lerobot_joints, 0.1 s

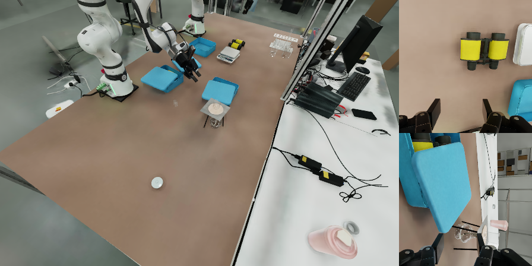R joints 10 6 36 -154 -109 121 66, 444 -308 149, 88 -23 -41, 40 -9 91, 51. L joints 3 -7 14 -132 -7 109 22, 410 625 240, -21 -24 -95, 0 -97 25, 62. Camera 828 -1101 776, -23 55 -80, 88 46 7
{"right_j1.pos": 9.7, "right_j2.pos": 6.2, "right_j3.pos": 36.3, "right_j4.pos": -153.7, "right_j5.pos": -108.6, "right_j6.pos": 120.9, "right_j7.pos": 66.4, "right_grip.pos": 59, "left_j1.pos": 3.2, "left_j2.pos": -7.3, "left_j3.pos": 13.9, "left_j4.pos": -131.8, "left_j5.pos": -6.7, "left_j6.pos": 109.0, "left_j7.pos": 21.8, "left_grip.pos": 70}

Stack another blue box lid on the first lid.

{"right_j1.pos": 10.1, "right_j2.pos": 10.4, "right_j3.pos": 36.3, "right_j4.pos": -152.4, "right_j5.pos": -110.8, "right_j6.pos": 118.0, "right_j7.pos": 68.5, "right_grip.pos": 59, "left_j1.pos": 3.2, "left_j2.pos": -8.4, "left_j3.pos": 14.0, "left_j4.pos": -132.5, "left_j5.pos": -5.8, "left_j6.pos": 108.3, "left_j7.pos": 21.8, "left_grip.pos": 71}
